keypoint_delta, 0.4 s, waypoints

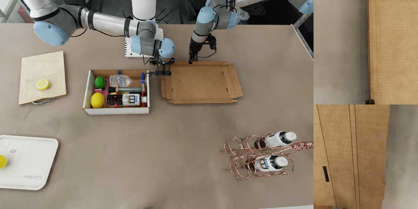R 66 775 655, -2 89 46, -100 0 -4, 80. L 255 762 671, 0 100 -7, 4 -7 -100, 4. Camera 799, 5 90 43, 100 -5 0

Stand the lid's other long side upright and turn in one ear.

R513494459520515425521530425 L500500500500500505500500496
